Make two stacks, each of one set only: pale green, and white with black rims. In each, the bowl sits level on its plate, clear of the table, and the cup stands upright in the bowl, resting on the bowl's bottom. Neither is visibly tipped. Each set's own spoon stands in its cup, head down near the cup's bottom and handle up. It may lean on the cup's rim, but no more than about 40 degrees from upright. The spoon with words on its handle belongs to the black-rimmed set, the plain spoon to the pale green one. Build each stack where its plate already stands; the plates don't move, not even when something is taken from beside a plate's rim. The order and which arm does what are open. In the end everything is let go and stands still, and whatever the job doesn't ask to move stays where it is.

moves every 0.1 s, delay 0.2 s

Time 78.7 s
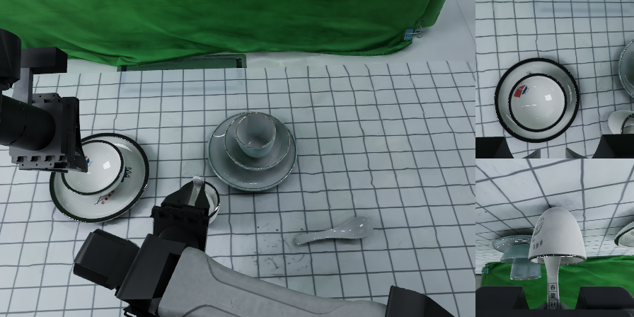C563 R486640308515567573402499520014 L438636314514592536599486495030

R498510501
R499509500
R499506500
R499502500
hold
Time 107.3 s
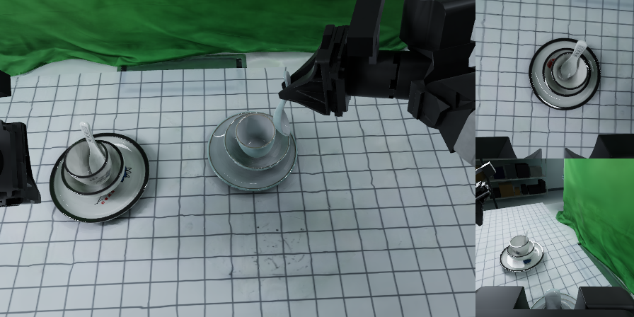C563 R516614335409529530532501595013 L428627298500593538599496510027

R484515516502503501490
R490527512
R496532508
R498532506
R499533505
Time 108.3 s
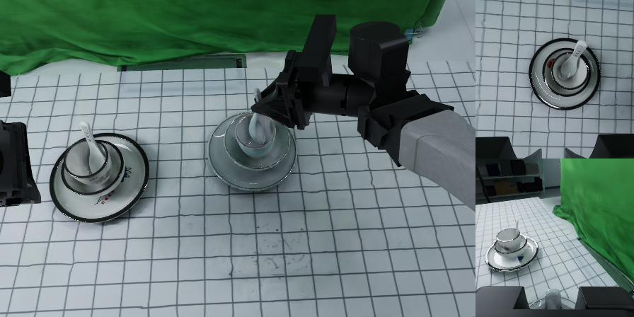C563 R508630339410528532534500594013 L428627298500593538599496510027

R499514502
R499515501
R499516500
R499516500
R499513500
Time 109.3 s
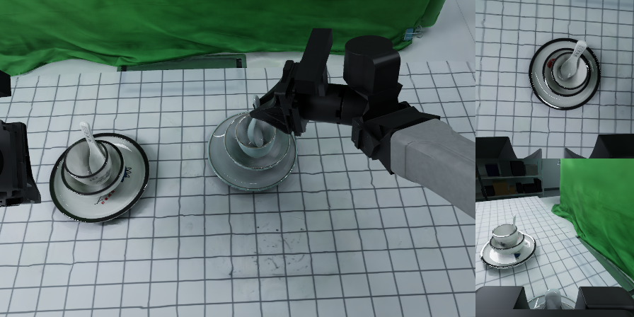C563 R507636340410527533534499594013 L428627298500593538599496510027

R500503500
hold
hold
hold
R500499500500500500518
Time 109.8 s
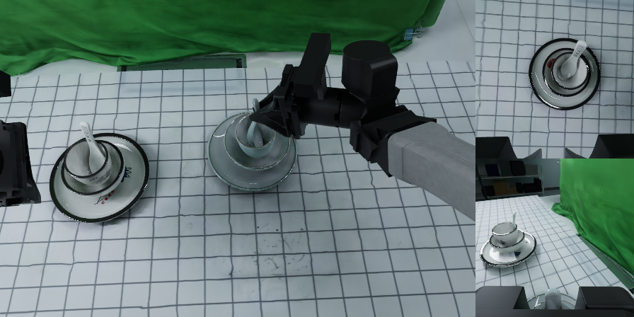C563 R507637340410527533534500594013 L428627298500593538599496510027

R500499500500500500518
R500499500500500500518
hold
hold
hold
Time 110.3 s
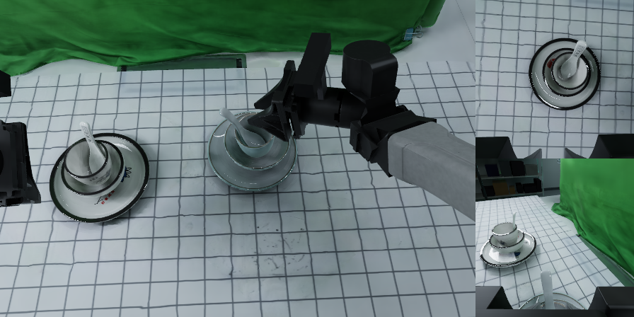C563 R507637340410527533534499594031 L428627298500593538599496510027

R509495497
R518490495
R528482486
R536472476
R537464468
R530463466503498501500
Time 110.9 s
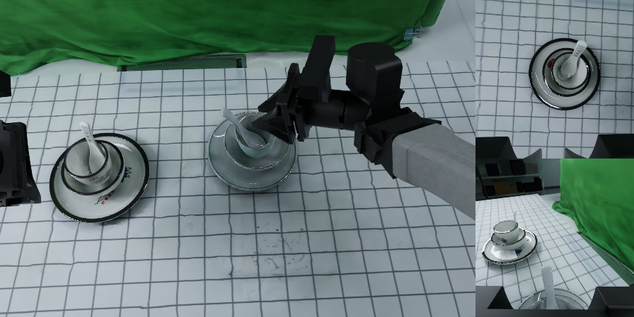C563 R511638338410528533535501594031 L428627298500593538599496510027

R521472466502497501500
R515483470499497500500
R514491475497498499500
R513493479497499499500
R512493480
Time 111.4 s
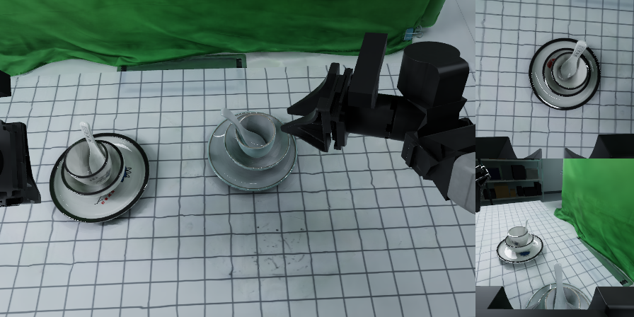C563 R520626329410525534535498594031 L428627298500593538599496510027

R511492482
R510491484
R510492486
R510492486
R510493486
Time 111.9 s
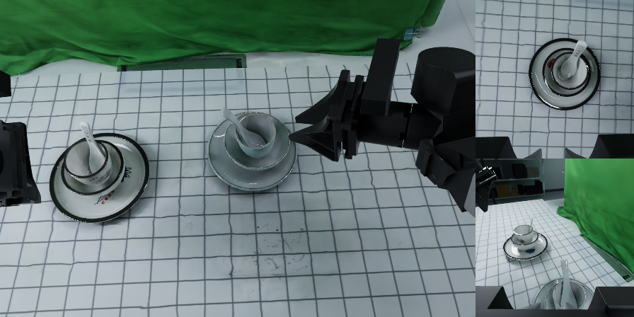C563 R522624324410527534535500594031 L428627298500593538599496510027

R508493487
R507494490
R506495492
R505497493
R505497493
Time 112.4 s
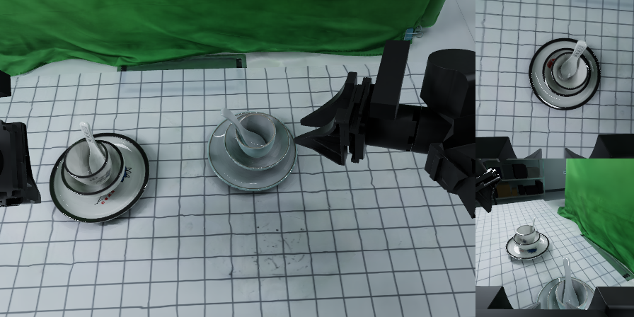C563 R524623322410527534535500594031 L428627298500593538599496510027

R505496493
R505496494
R503497496
R501499498
hold
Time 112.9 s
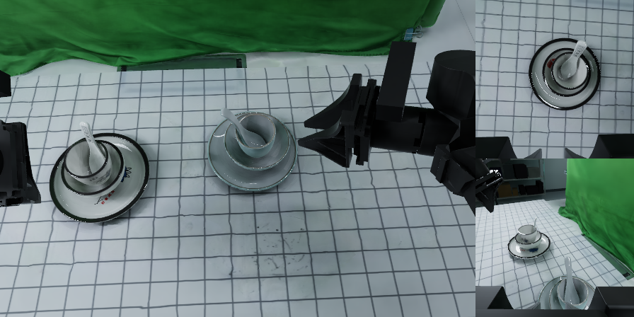C563 R525622321410527533534500594031 L428627298500593538599496510027

hold
hold
hold
hold
hold
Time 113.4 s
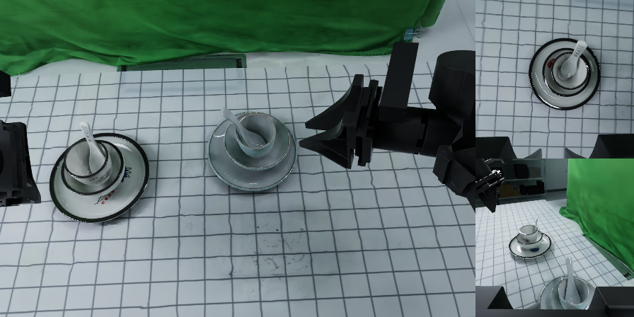C563 R525622320409527533534500594031 L428627298500593538599496510027

hold
hold
hold
hold
hold
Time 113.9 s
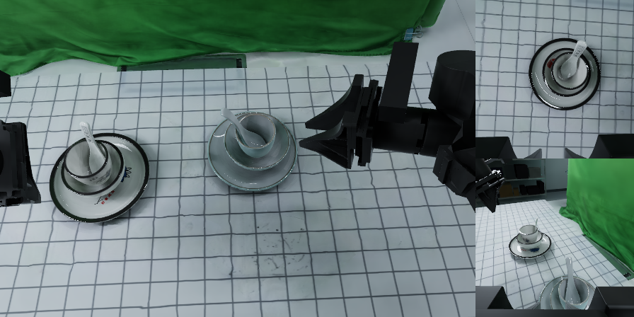C563 R525622320409527533534500594031 L428627298500593538599496510027

hold
hold
hold
hold
hold
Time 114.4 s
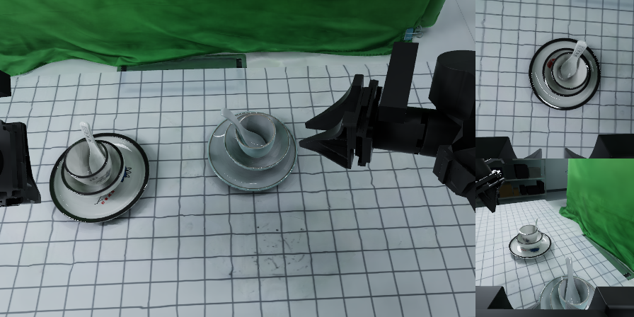C563 R525622320409527533534500594031 L428627298500593538599496510027

done
